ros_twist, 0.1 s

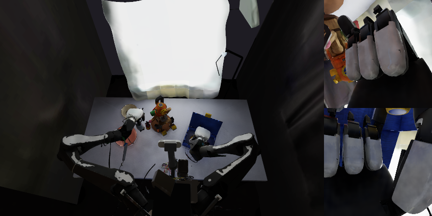R 376 -166 26, 38 51 -77, -81 59 0, 39, tips 33 106 76, 35 41 81, 22 77 10, 38 76 -3, 52 74 -17. L 420 171 129, 4 -65 -76, 100 6 0, 44, tips 32 -103 76, 33 -33 78, 21 -71 12, 36 -70 -1, 51 -70 -13. Camera -127 9 1200, 53 3 -85, 4 -100 -2

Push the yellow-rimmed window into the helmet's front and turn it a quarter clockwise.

right_twist: {linear: {x: 0.001, y: -0.002, z: -0.009}, angular: {x: -0.01, y: 0.01, z: -0.05}}
right_gripper: {position: 0.033}
right_thumb: {thumb_x: 0.000, thumb_y: 0.000, thumb_z: 0.000}
right_index: {index_x: 0.000, index_y: 0.000, index_z: 0.000}
right_middle: {middle_x: 0.000, middle_y: 0.000, middle_z: 0.000}
right_ring: {ring_x: 0.000, ring_y: 0.000, ring_z: 0.000}
right_little: {little_x: 0.000, little_y: 0.000, little_z: 0.000}
left_twist: {linear: {x: 0.000, y: 0.000, z: 0.000}, angular: {x: 0.00, y: 0.00, z: 0.00}}
left_gripper: {position: 0.049}
left_thumb: {thumb_x: 0.000, thumb_y: 0.000, thumb_z: 0.000}
left_index: {index_x: 0.000, index_y: 0.000, index_z: 0.000}
left_middle: {middle_x: 0.000, middle_y: 0.000, middle_z: 0.000}
left_ring: {ring_x: 0.000, ring_y: 0.000, ring_z: 0.000}
left_little: {little_x: 0.000, little_y: 0.000, little_z: 0.000}
